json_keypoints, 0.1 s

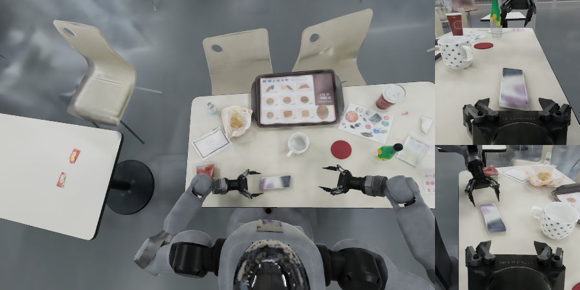R 275 -222 115, 20 76 -62, 97 -26 0, 79. L 251 30 22, 10 -90 -42, -99 -11 0, 92. Camera 145 8 1314, 22 18 -96, 4 -98 -18
{"right": {"points": [250.4, -312.9, 189.3, 226.9, -208.6, 115.5, 322.9, -234.5, 115.3]}, "left": {"points": [238.7, 137.9, 72.8, 195.5, 23.3, 22.3, 306.9, 36.2, 22.5]}}

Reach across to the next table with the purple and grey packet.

{"right": {"points": [250.5, -313.1, 189.2, 226.6, -208.7, 115.4, 323.4, -234.7, 115.3]}, "left": {"points": [239.2, 133.8, 68.0, 196.1, 19.3, 17.4, 307.1, 32.0, 17.5]}}
